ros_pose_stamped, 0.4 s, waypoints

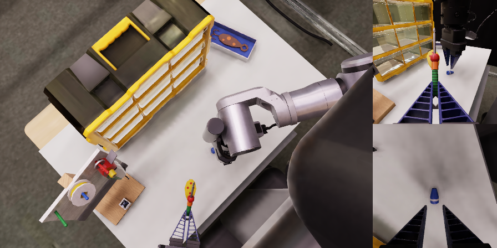R 199 -66 50, -2 2 -100, -87 49 3, 31. L 132 121 137, 61 -79 -11, -79 -61 -5, 11. Camera 178 82 1016, 14 -14 -98, -71 -71 0
right_pose: {position: {x: 0.1988, y: -0.0659, z: 0.0502}, orientation: {x: 0.505, y: -0.863, z: -0.013, w: 0.005}}
right_gripper: {position: 0.0310}
left_pose: {position: {x: 0.1319, y: 0.1214, z: 0.1367}, orientation: {x: 0.662, y: -0.344, z: 0.604, w: 0.279}}
left_gripper: {position: 0.0106}

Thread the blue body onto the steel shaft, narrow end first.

right_pose: {position: {x: 0.1987, y: -0.0659, z: 0.0344}, orientation: {x: 0.506, y: -0.863, z: -0.011, w: 0.005}}
right_gripper: {position: 0.0317}
left_pose: {position: {x: 0.1320, y: 0.1214, z: 0.1368}, orientation: {x: 0.662, y: -0.344, z: 0.604, w: 0.280}}
left_gripper: {position: 0.0000}
